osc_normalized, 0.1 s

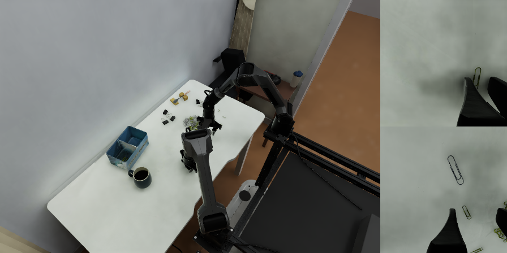R 323 -172 52, -4 0 -100, 99 13 -4, 57. L 283 65 13, -1 2 -100, -95 33 2, 25. Camera -98 575 1120, 38 -51 -77, -80 -60 0

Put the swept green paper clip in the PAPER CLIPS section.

[0.000, 0.000, 0.000, 0.000, 0.000, 0.000, -0.15, -0.001, 0.004, 0.002, 0.000, 0.000, 0.000, 0.55]
